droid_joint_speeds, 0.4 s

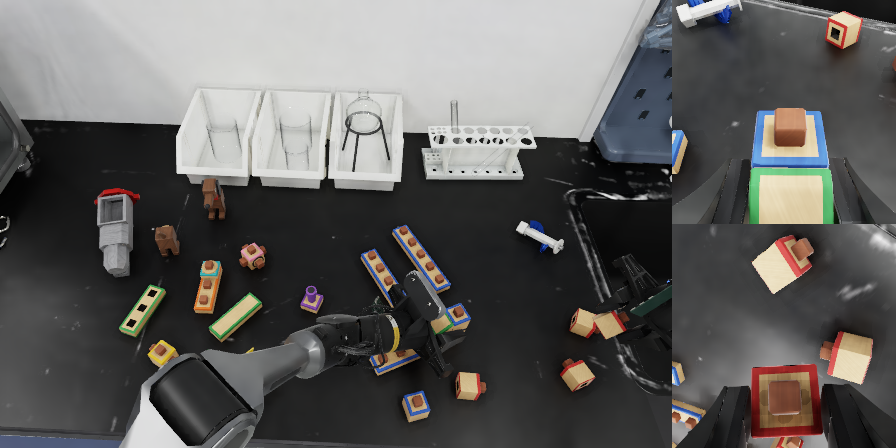R joints -24 105 -81 24 69 26, 371 -370 132, 25 31 -92, -78 -50 -38, 31. L joints -40 131 -82 57 -27 -45, 397 -140 56, 40 -81 -43, -90 -44 0, 31. Camera -1 24 766, 65 3 -76, 5 -100 0

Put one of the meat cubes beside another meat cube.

[0.18, -0.05, 0.29, -0.08, -0.01, 0.39, 1.00, 0.00, 0.00, 0.00, 0.00, 0.00, 0.00, 1.00]
